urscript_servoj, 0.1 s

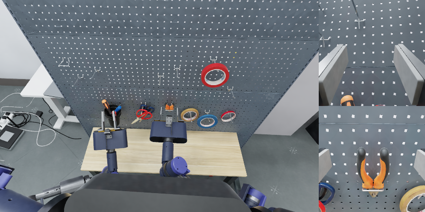R joints 116 -102 -132 -91 -65 67 61, 504 -15 383, 100 0 -4, 0 -100 0, 77. L joints 82 79 -40 -73 120 88 -120, 464 277 388, 76 11 64, 14 -99 1, 44. Camera -39 -3 1092, 62 4 -78, 6 -100 -1
servoj([2.0208, -1.7805, -2.3091, -1.5826, -1.1335, 1.1775, 1.0671]) # right
rq_move(38) # right
servoj([1.4327, 1.3817, -0.7020, -1.2786, 2.0857, 1.5400, -2.0972]) # left
rq_move(130) # left

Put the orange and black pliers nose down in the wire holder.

halt
